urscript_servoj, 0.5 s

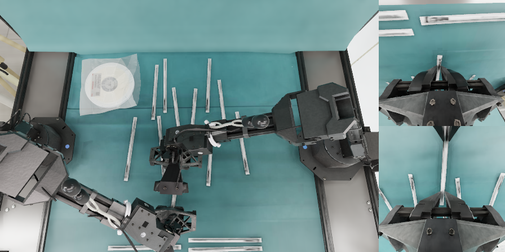R joints 2 36 -10 13 64 -90, -58 25 32, -20 -1 -98, 5 100 -2, 7. L joints -30 35 -7 12 69 58, -193 41 31, 23 1 -97, 4 100 2, 7. Camera -156 -16 796, 29 1 -96, 1 -100 -1
servoj([0.0355, 0.6320, -0.1670, 0.2194, 1.1156, -1.5737]) # right
rq_move(226) # right
servoj([-0.5254, 0.6055, -0.1146, 0.2068, 1.2002, 1.0093]) # left
rq_move(226) # left

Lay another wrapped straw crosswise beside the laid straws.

servoj([0.0415, 0.6101, -0.1691, 0.2195, 1.1117, -1.5675]) # right
rq_move(237) # right
servoj([-0.5246, 0.5859, -0.1244, 0.2008, 1.2035, 1.0222]) # left
rq_move(237) # left
